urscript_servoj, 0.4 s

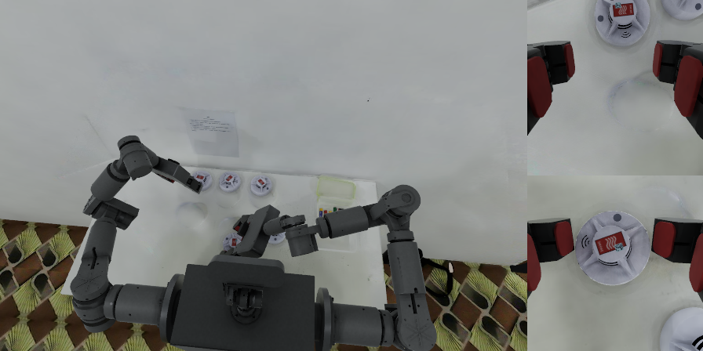R joints 11 96 -1 -102 -99 -62 -140, 315 110 37, 15 48 -86, 96 -29 0, 75. L joints -153 -72 129 -105 -54 120 -38, 526 333 98, 28 -12 -95, -38 -93 1, 106. Camera -135 -40 1271, 53 4 -85, 9 -100 1
servoj([0.1860, 1.6791, -0.0147, -1.7875, -1.7271, -1.0764, -2.4446]) # right
rq_move(75) # right
servoj([-2.6681, -1.2524, 2.2527, -1.8357, -0.9501, 2.0990, -0.6686]) # left
rq_move(0) # left

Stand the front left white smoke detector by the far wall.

servoj([0.2206, 1.6723, 0.0232, -1.7879, -1.6812, -1.1018, -2.4518]) # right
rq_move(103) # right
